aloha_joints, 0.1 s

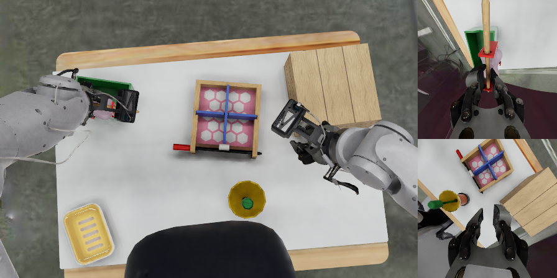R joints -48 -16 36 -121 -22 -6 51, 363 -209 221, 29 42 -86, 77 -63 -4, 21. L joints -26 -73 70 -84 30 -16 -8, 489 233 154, 25 -6 -97, -94 24 -26, 8. Camera 186 -9 1345, 17 -1 -99, -8 -100 0
[-0.451, -1.268, 1.229, -1.458, 0.531, -0.285, -0.144, 0.06, -0.839, -0.279, 0.622, -2.104, -0.377, -0.109, 0.889, 0.18]

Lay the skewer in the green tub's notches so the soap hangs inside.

[-0.407, -1.291, 1.219, -1.369, 0.529, -0.318, -0.121, 0.00, -0.839, -0.279, 0.622, -2.104, -0.377, -0.109, 0.889, 0.18]
